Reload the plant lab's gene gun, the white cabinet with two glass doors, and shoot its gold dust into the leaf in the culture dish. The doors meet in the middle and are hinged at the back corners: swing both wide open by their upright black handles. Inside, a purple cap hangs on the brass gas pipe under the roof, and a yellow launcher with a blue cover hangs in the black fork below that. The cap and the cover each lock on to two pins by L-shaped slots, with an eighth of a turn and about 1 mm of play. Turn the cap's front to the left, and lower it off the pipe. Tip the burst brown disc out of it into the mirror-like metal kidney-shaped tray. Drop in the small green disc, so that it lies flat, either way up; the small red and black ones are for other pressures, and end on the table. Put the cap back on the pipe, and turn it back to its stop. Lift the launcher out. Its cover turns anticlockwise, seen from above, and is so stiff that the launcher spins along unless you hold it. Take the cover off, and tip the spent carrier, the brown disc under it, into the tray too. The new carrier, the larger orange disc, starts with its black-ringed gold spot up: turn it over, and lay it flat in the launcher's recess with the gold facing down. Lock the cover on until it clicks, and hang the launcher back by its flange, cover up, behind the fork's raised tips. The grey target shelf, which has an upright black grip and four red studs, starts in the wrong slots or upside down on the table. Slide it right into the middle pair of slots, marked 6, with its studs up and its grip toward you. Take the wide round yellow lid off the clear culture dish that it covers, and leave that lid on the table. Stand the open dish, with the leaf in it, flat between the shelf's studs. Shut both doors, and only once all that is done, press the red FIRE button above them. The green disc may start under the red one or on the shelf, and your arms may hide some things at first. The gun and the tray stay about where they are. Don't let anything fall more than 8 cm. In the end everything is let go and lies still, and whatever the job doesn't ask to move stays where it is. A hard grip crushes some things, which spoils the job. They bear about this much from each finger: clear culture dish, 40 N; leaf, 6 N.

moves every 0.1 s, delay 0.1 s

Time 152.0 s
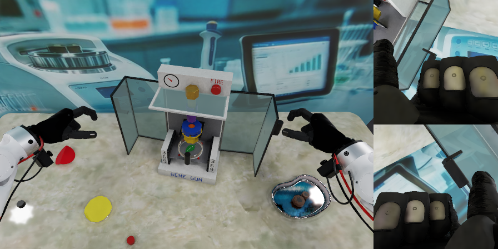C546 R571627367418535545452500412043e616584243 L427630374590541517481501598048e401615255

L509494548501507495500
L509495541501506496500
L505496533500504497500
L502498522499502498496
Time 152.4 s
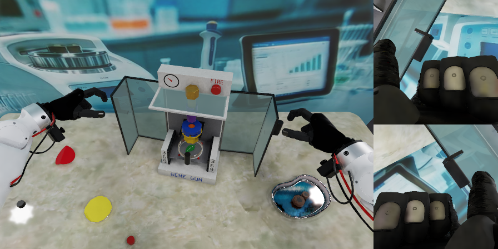C546 R571627367418535545452500412043e616584243 L431627391593535510490499599048e405606275

L502499514499501498500
L500501506
L500502502
hold
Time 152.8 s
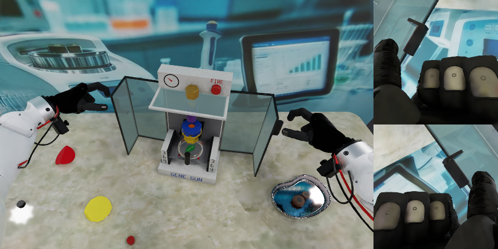C546 R571627367418535545452500412043e616584243 L431627395594534509491500600044e407600283

hold
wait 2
R497501501 L504502500
R494502503 L508503501
R491504504500500500493 L511504501500500501493
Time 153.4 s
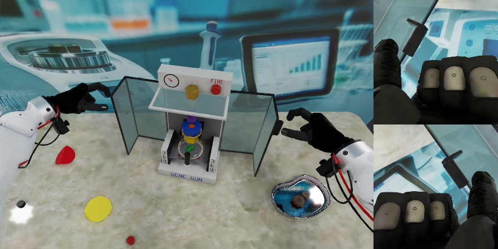C546 R569627368418534545452501412043e615585243 L433627395594534509491500600044e408600283

R491504504500500500493 L511505501500500501493
R492505503 L510505501
R494504503 L508504501
R494504502 L507504501
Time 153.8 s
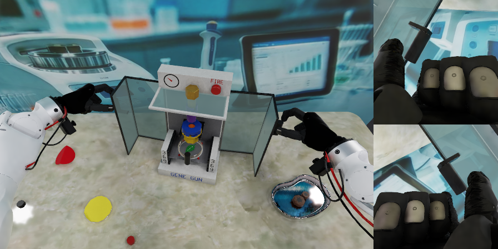C546 R566628369418534545452501412036e614587245 L437629395594534509491500600036e409601283

R496502501 L504503500
R496502501 L505503500
R495503502 L505504501
R495504502 L506504500
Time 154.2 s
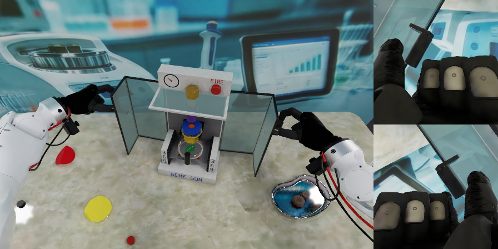C546 R565628370418534545452501412036e613588246 L439629396593534509491499600036e410602283

R498503501499500499472 L503503500500500500472
R500502500499500499472 L501502500500500500472e496498500
R499501499500500500495 Le496498500
R499501499 L500502499
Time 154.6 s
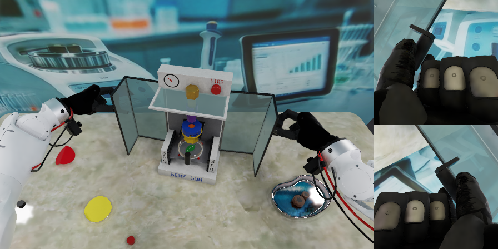C546 R564629370418535545452501412015e613589246 L440630396594534509491499600015e410602283

hold
hold
hold
hold
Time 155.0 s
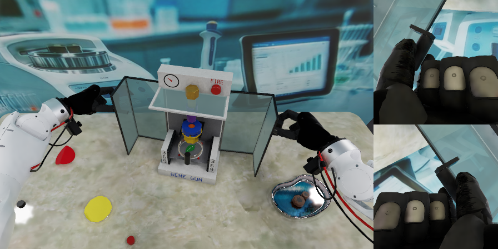C546 R564629370418535545452501412015e613589246 L440630396594534509491499600015e410602282

hold
R498500496500501501490 L500501496500499500490
R497500492500502501490 L500501492500498499490
R493500484501504502490 L501500483500496497490
R490500478502506503490 L502500476500494496490
